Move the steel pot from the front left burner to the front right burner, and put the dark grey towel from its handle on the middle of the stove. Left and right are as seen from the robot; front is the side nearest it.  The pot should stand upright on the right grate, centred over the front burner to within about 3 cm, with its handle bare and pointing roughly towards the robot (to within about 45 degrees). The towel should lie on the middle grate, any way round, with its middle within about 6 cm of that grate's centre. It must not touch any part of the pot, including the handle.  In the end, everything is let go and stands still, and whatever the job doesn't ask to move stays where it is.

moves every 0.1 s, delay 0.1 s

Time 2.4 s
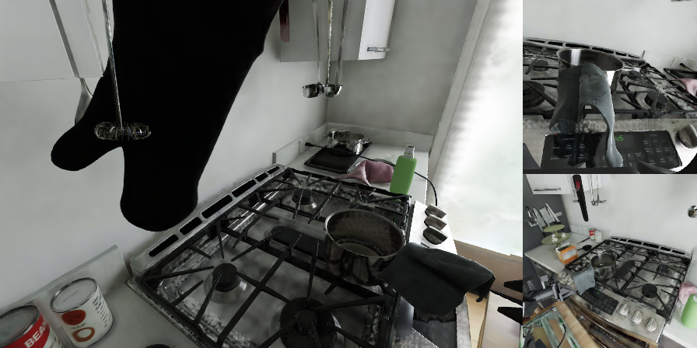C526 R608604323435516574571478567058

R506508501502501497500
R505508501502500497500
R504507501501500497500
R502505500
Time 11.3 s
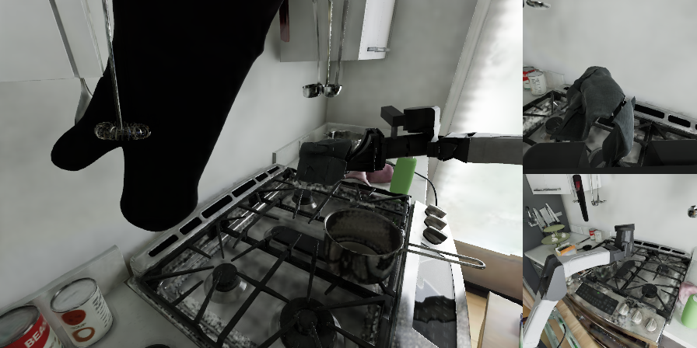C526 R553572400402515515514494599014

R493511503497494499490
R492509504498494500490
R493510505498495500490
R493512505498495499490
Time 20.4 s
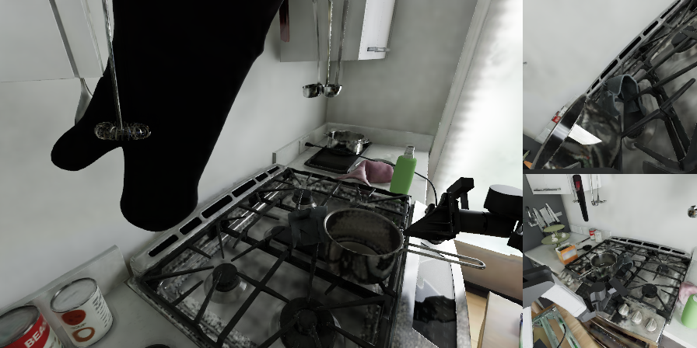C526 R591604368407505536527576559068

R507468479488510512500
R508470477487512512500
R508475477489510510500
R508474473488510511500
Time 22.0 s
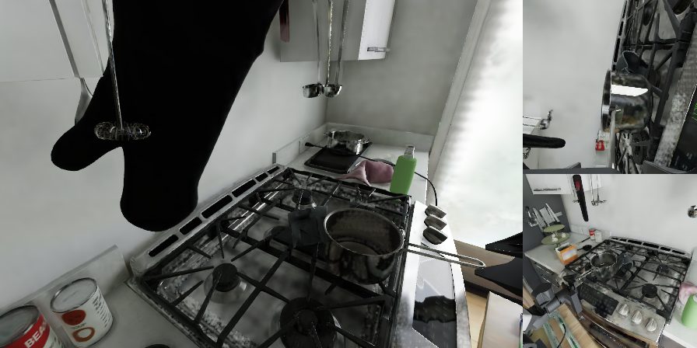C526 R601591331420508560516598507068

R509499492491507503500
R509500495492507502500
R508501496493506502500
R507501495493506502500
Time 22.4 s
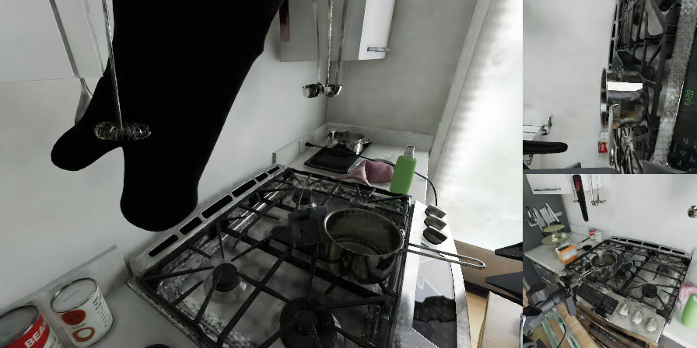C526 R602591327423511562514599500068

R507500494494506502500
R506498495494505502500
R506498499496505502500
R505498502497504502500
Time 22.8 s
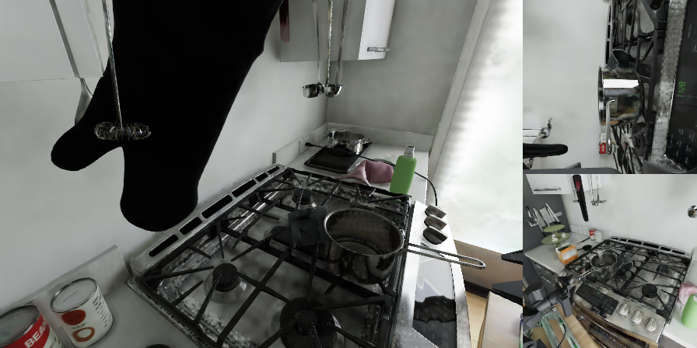C526 R603591325424514564514599495068

R504497502498503502500
R503496501498502502500
R503496500498502502500
R502495500498502503500
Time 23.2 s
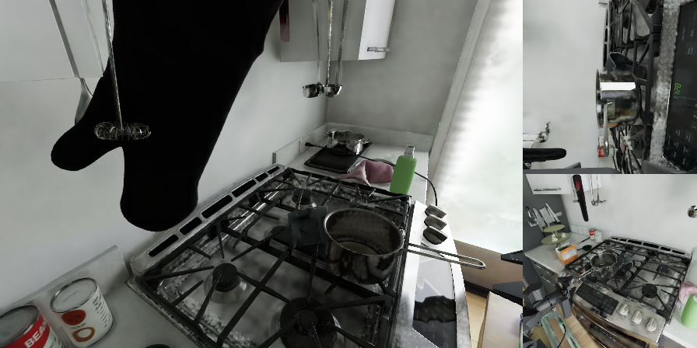C526 R603592325425515565514599494068

R502495500499501503500
R501496500
R501498500
hold
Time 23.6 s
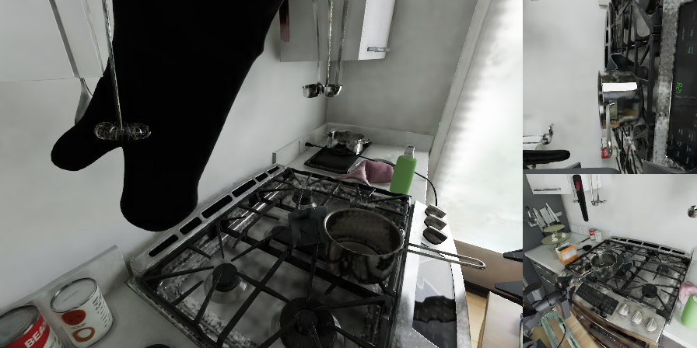C526 R604591325426514566512599493068

hold
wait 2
R494502504
R488502508
R481501511
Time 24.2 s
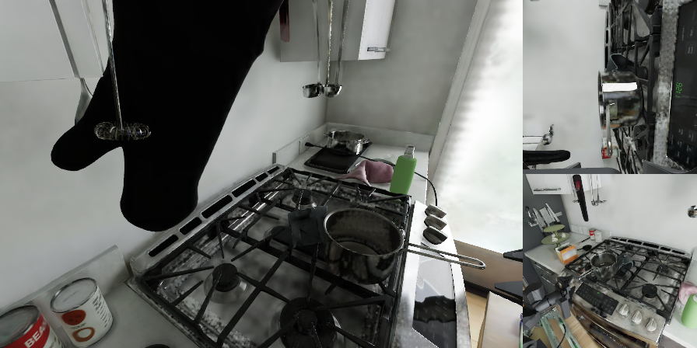C526 R603592325426515566513599492068

R477493514501500503500
R471480516503499507500
R468473517504499509500
R473475514504499509500
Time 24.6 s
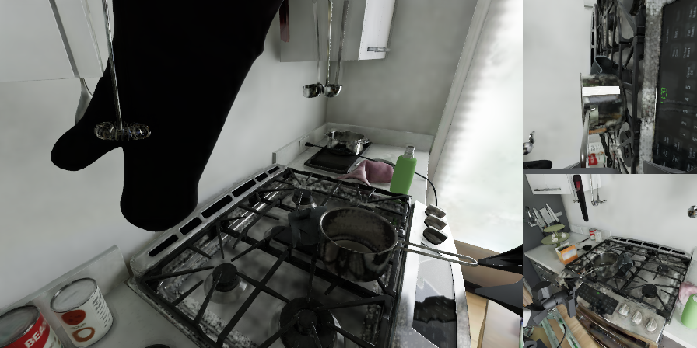C526 R599599329428522566520597489068

R476476512504499509500
R479477510504498508500
R480479510504498507500
R482480509504498506500
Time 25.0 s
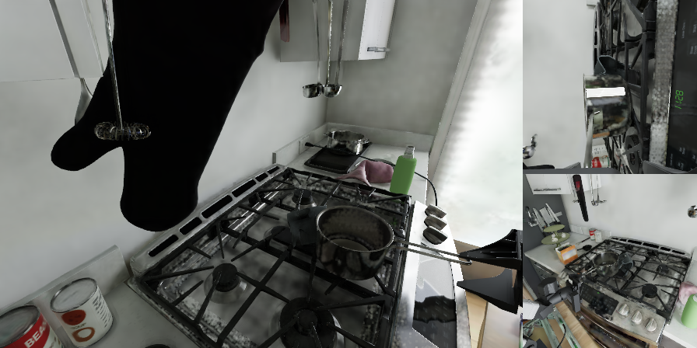C526 R593598333428520567517598489068

R483482507503499506500
R484483507503499505500
R484484507503499505500
R485485508503499505500
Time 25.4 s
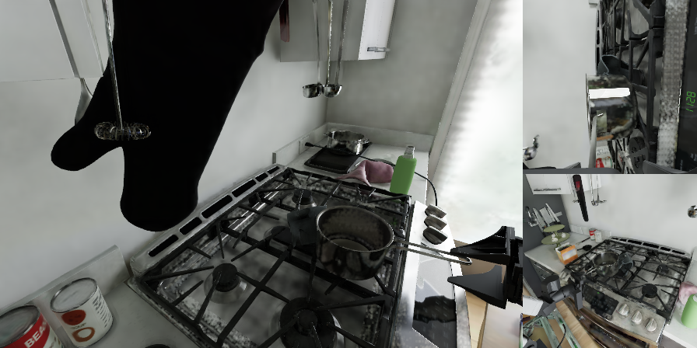C526 R590597335428519567516598489068

R487485507503499505500
R490485505503499504500
R491484503503498505500
R492484503503498505500
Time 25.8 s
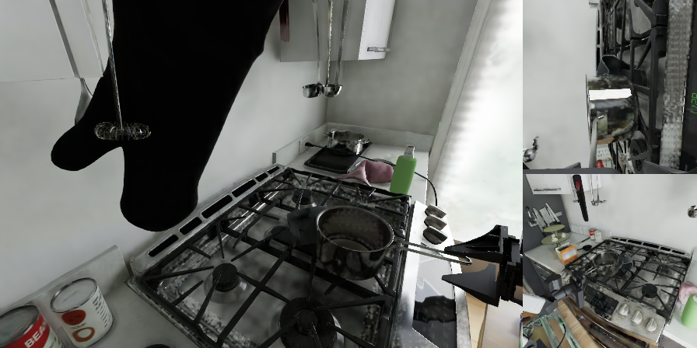C526 R588597336428519567516598489068

R492485503503498504500
R492486503503499504500
R493488502503499503500
R496493501
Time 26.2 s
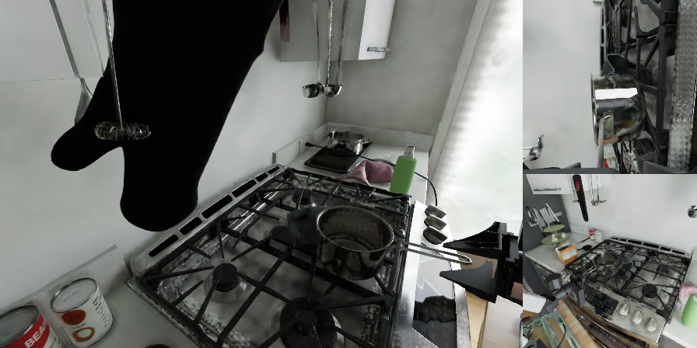C526 R587594337427516567513599491068

R499497500
hold
hold
hold
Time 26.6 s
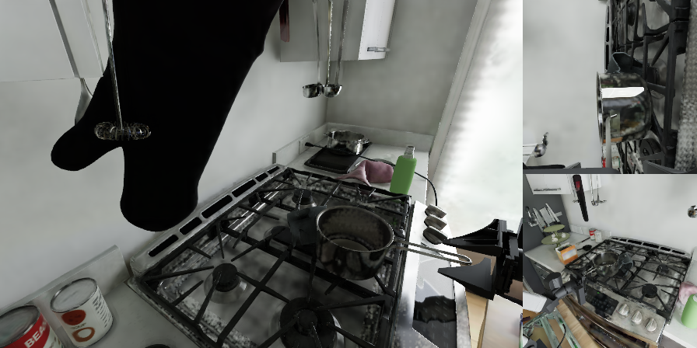C526 R586593337426514566512599492068

R497501503
R495501504
R493501506
R493500505
R493500505
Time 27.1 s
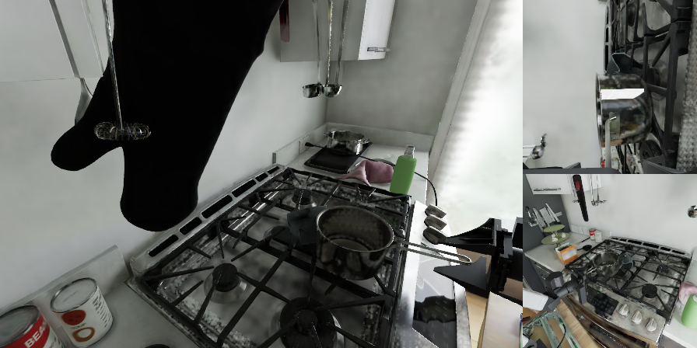C526 R584593338427514567512599492068

R493499505500499501500
R495500504
R497500502
hold
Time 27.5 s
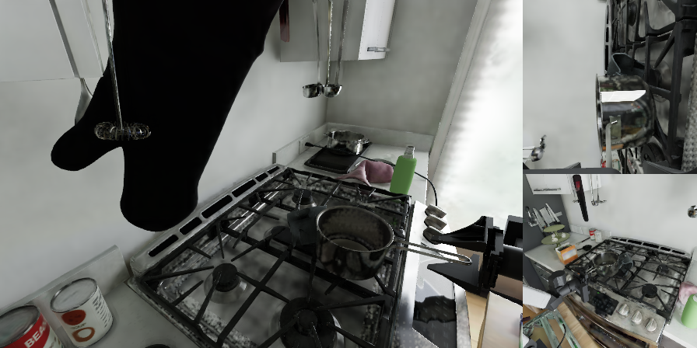C526 R583594340427514566512599492068

hold
hold
hold
hold
R499500500500500500460
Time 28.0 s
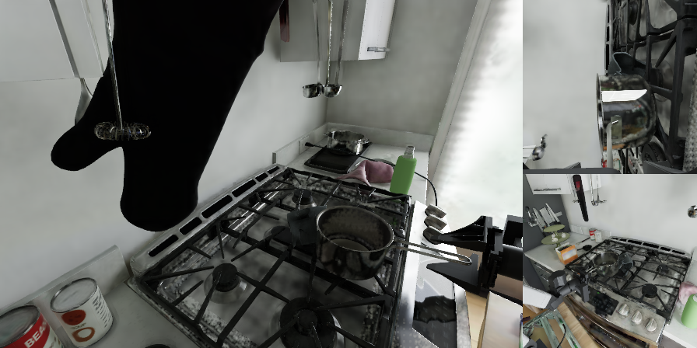C526 R582593340426514566512599492068

R500500500499500500460
R500500500499500500460
R500500500500500500468
R500501500499500500490
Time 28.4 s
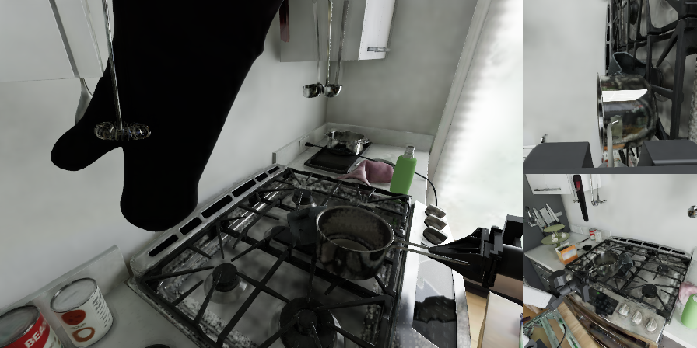C526 R582593340426514566512599493009

R500501500499500500495
R500501500499500499495
R500501500500500499495
R500486500501500501495
R501470500502500503495
R501456499503500505495
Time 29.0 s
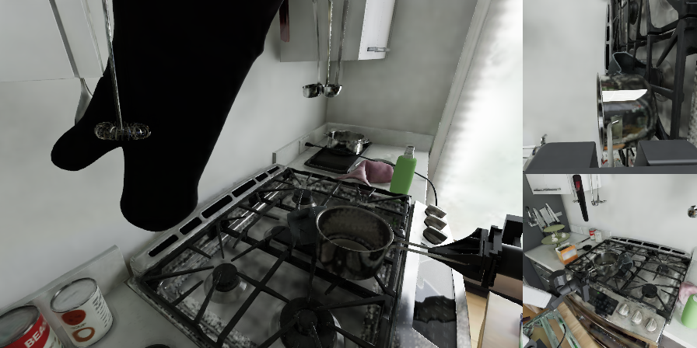C526 R582593340426514566512599492006

R501444499504500507495
R500449500505500509495
R499453501506500510495
R498456501506500512495
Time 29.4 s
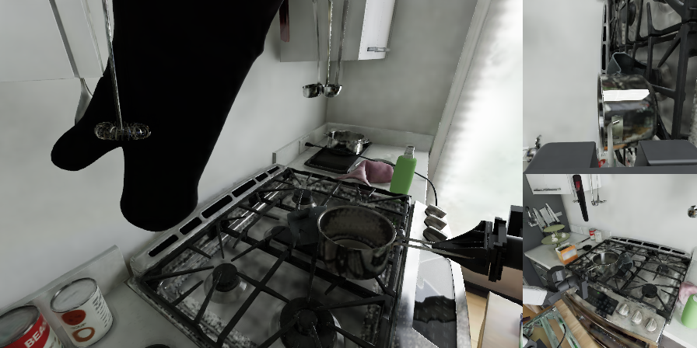C526 R583590339427519565518598491006

R498456501506500513495
R498457501506500513495
R498457501506500513495
R498458501506500513495
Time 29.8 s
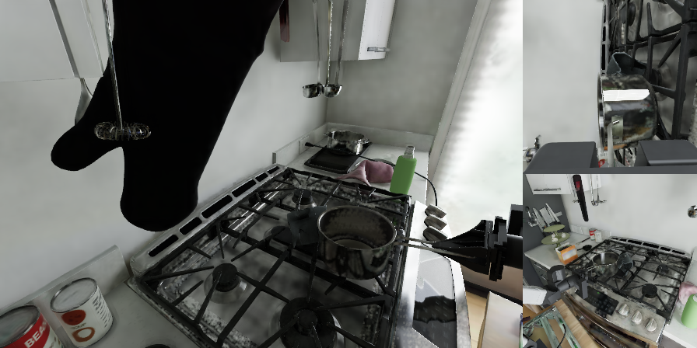C526 R583589339427520565518598490006

R497459501506500513495
R497461502506500513495
R497463502505500513494
R497466502505500513494
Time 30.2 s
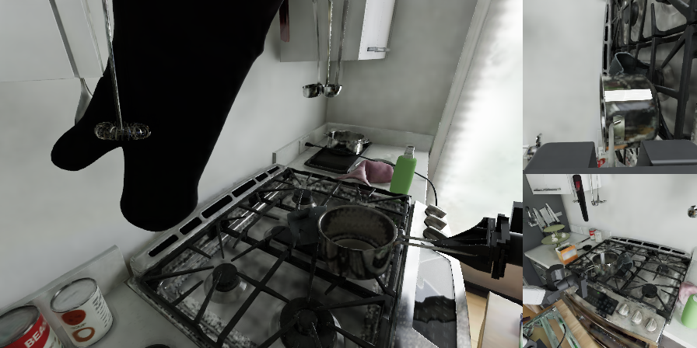C526 R583588339427519565519598492007

R497467502504500512493
R497469502504501512493
R497470502504501511493
R498473502504501511492
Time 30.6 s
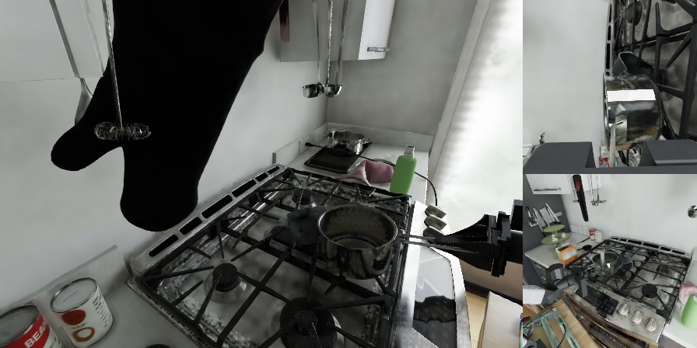C526 R583586339426518565517598493009

R498476501503500510492
R498480500503500509492
R499482500502500508492
R499484501502500507492
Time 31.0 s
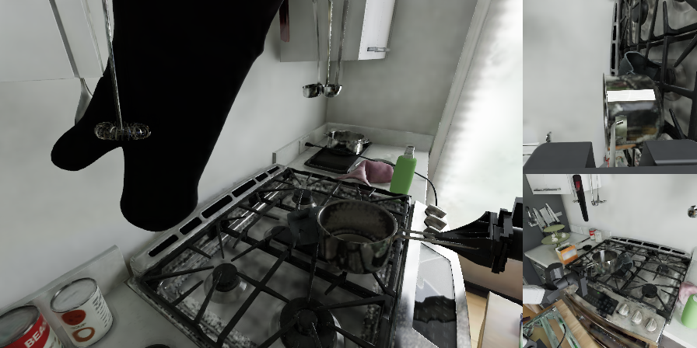C526 R582584339426515565514599493009

R499484500502500507492
R499484500503500507492
R499484501503500506492
R499485501503500506492
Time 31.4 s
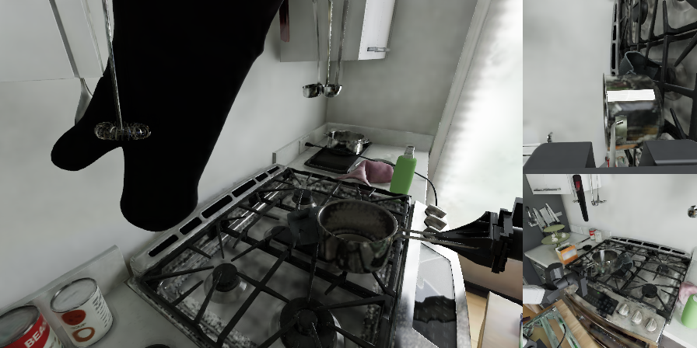C526 R582583339426515565513599493009

R499485500503500506492
R499484501503500506492
R499485501503500506492
R499484500503500506492
R499485501503500506492
R499485501503500506492
R499485500503500506492
R499485501503500506492
R510482510504501507492
R522479519504502507492
R526478521504502507492
R530483524504503505491
R530494523503502503491
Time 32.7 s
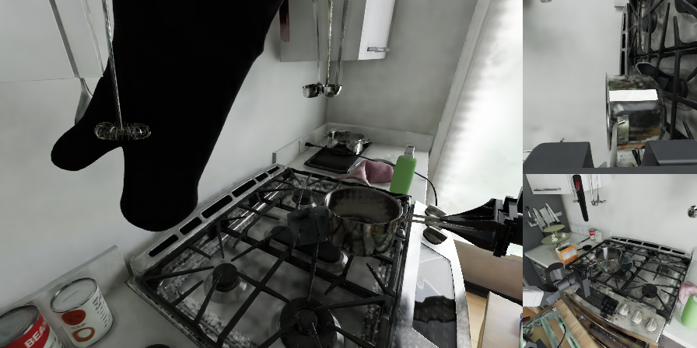C526 R588576347428508569507600495011

R523505517502499500491
R521512518501498498491
R520513520501497498491
R516511517501496498491
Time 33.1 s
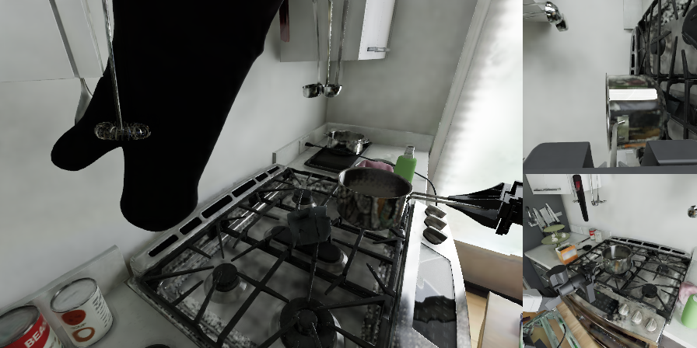C526 R597572357432505573503600496011

R514510522501497498491
R512510526502497498491
R508509526502496498491
R506505532503497499491
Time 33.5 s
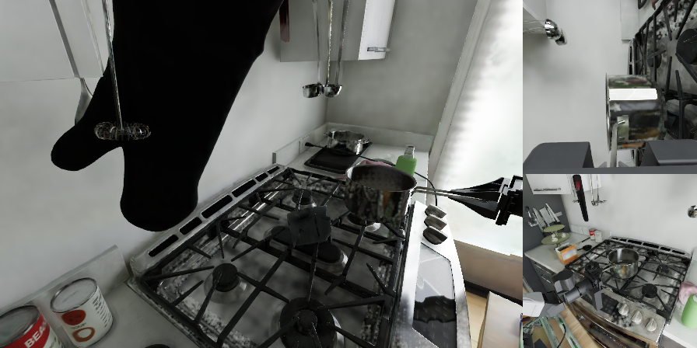C526 R605574366433507574504600494011

R504499535504497500491
R503494535506497501491
R503492537507497501491
R503493538507497501491
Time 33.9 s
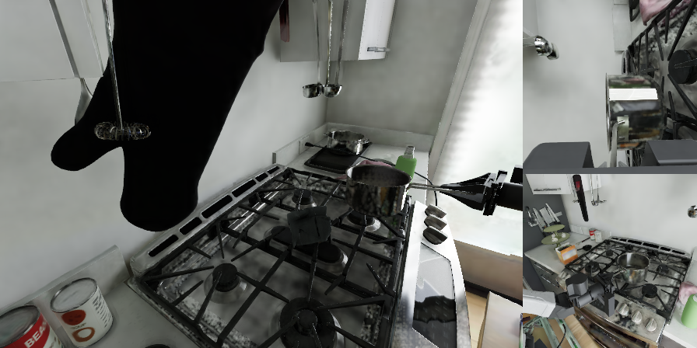C526 R609577378435510576505600492011

R503496537506497501491
R503501537505497500491
R504506537504498499491
R503508536504498499491
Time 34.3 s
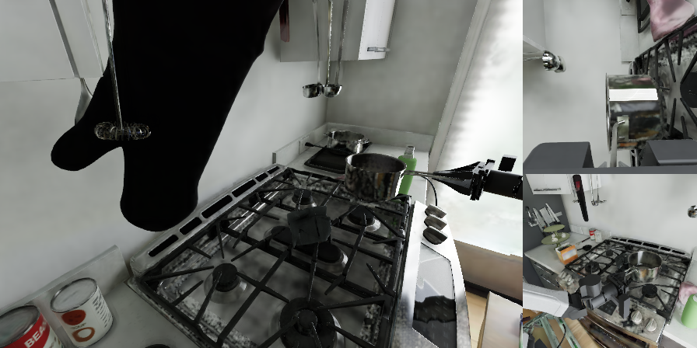C526 R612574392437506577503600495011

R501522527502498498491
R500533517502497498491
R497531507501496498491
R495530501500496497491
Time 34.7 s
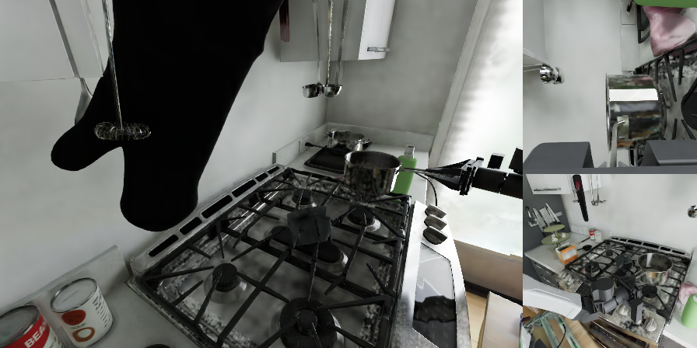C526 R615578401438506578504600495011

R495526497500496497491
R496525496500496498491
R496529496499497498491
R497533496497497497491
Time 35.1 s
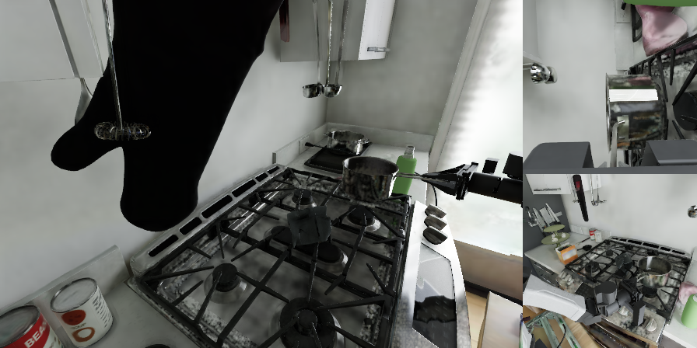C526 R614582402437507577505600495011

R498536495496498496491
R498536494496498496491
R498533494496498497491
R498534493496498497491
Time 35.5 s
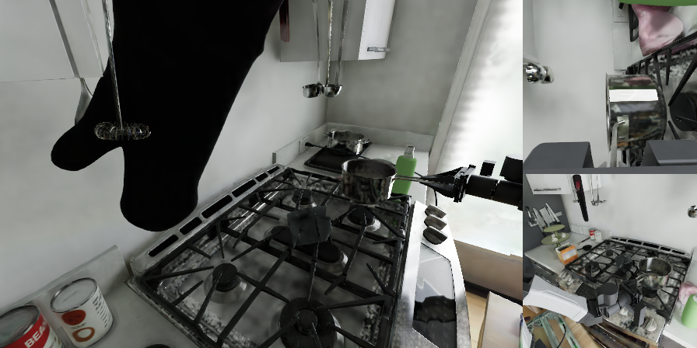C526 R614584403437508577505600494011

R498534493496498497491
R499535493496498496491
R499536493496498496491
R499533493496498497491
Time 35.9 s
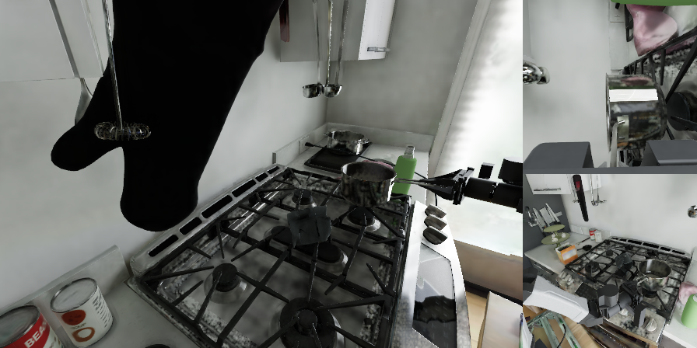C526 R614587403437510577506600493011

R498531493496498497491
R499528492497498497491
R499526492497498497491
R499526492497498497491
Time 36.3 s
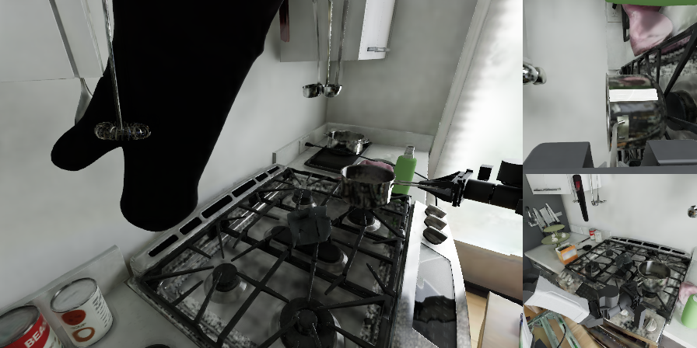C526 R614588403437511577507599492011

R499526492497498497491
R498524494497498498491
R499520495497498498491
R499517496497498498491
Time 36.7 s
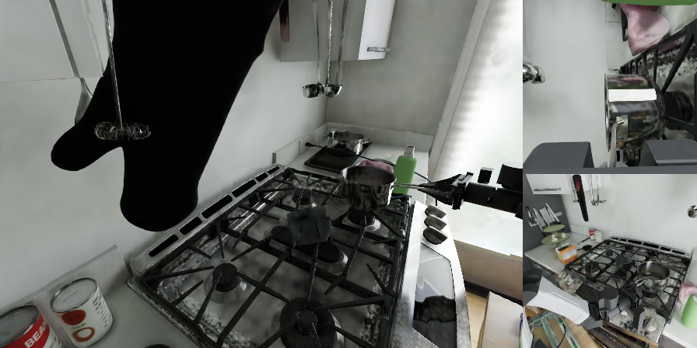C526 R614590402437510577507599493010

R499514496497499498492
R499510497497499498493
R500508498497499499493
R500507499497499499493
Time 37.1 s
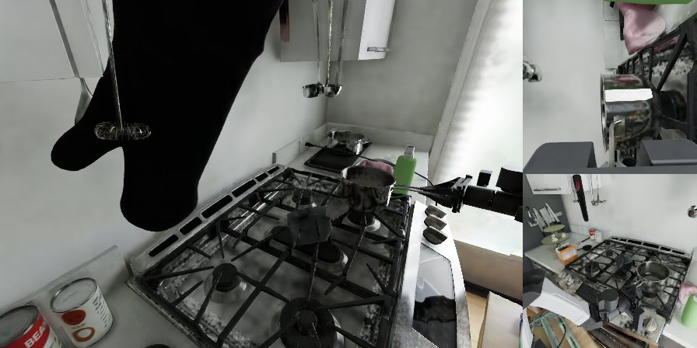C526 R614592401436511576508599493008

R499507499497499499493
R499506499497499499493
R500506499497500499493
R500506499
R500505499
R500505499
R500505499
R500505499
R501505500
R501505500
R500505500
R500504499
R500505500
R500504500
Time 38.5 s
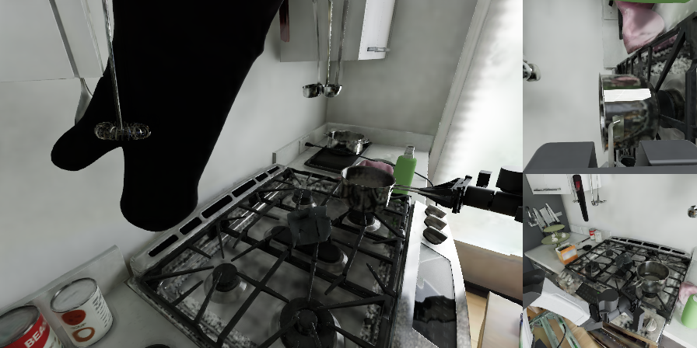C526 R614593401436511576508599492007

R501504500
R501503500
R500503500
R500502500
R500502500
R501502500
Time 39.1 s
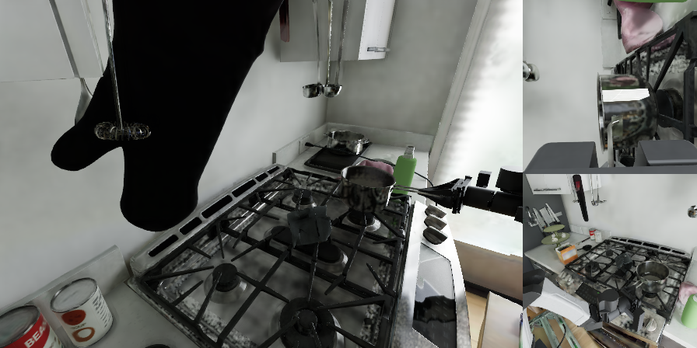C526 R614593401436512576508599491007

R501502500
R500503500
R500502500
R501502500
R501502500
R500502500499500500540
R500502500500500500540
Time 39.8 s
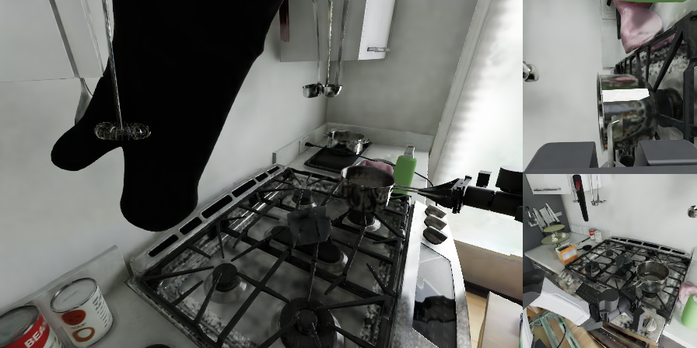C526 R614593401436512576508599491009

R501502500500500500540
R501501501501500500523
hold
hold
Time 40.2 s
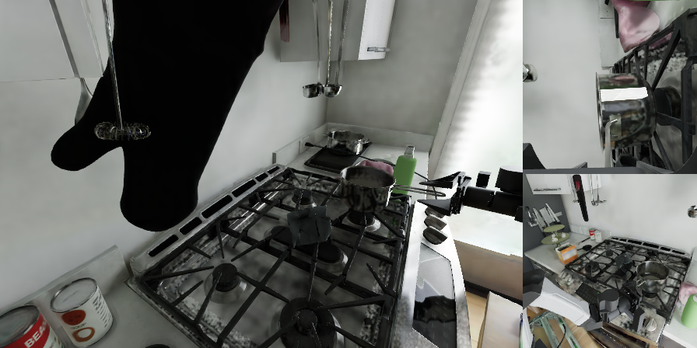C526 R614594401435513575508599490055

hold
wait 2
R511499491
R523497481
R531496473
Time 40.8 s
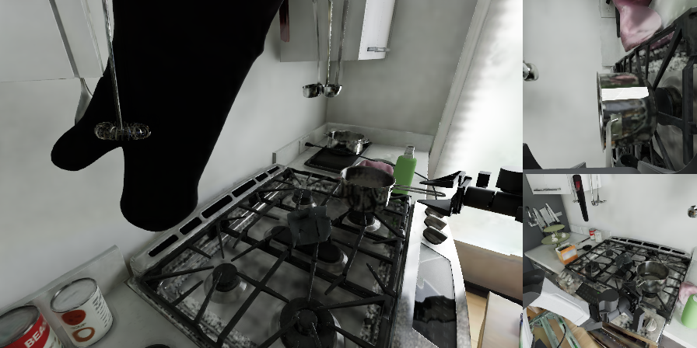C526 R615594400435513575508599490057

R528490478
R522487481503500500500
R517491482
R517496482
